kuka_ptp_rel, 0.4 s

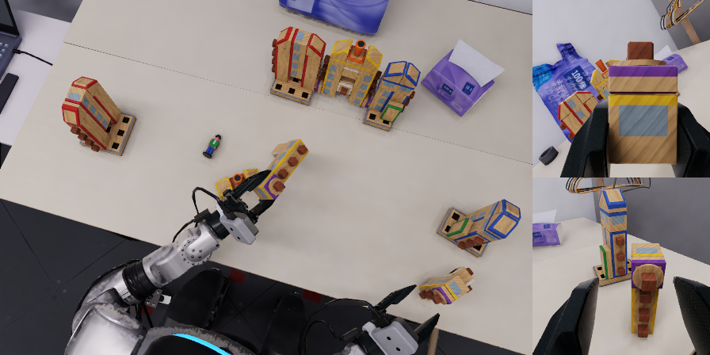R joints 23 -44 20 -40 30 -6 -62, 245 -264 129, 87 -49 -5, -49 -87 -2, 55. L joints -5 27 -27 -22 13 3 7, 322 55 165, 88 -45 18, -28 -78 -56, 31. Camera 137 -22 857, 26 12 -96, 43 -90 0

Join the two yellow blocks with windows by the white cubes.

R: PTP_REL {A1 0.65, A2 0.67, A3 -0.09, A4 2.34, A5 -1.77, A6 -2.56, A7 0.88}
R: GRIP(55.6)
L: GRIP(0.0)
